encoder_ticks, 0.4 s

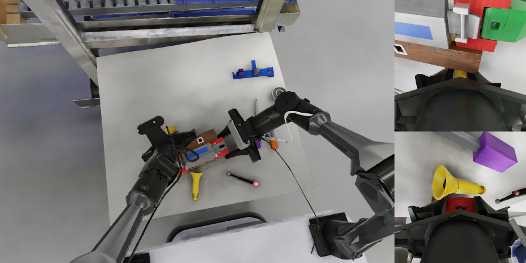R joints 16 113 -70 55 61 -116, 304 -34 22, -16 69 -70, -98 -21 1, 50. L joints -33 97 -55 26 24 -70, 357 116 30, 53 -13 -84, -20 94 -27, 18. Camera 161 84 750, 27 -6 -96, -19 -98 1
2234,3337,1255,2673,2741,728,50,1675,3151,1422,2346,2319,1251,18

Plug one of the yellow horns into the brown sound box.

2235,3333,1260,2677,2732,735,8,1673,3153,1420,2344,2321,1253,31
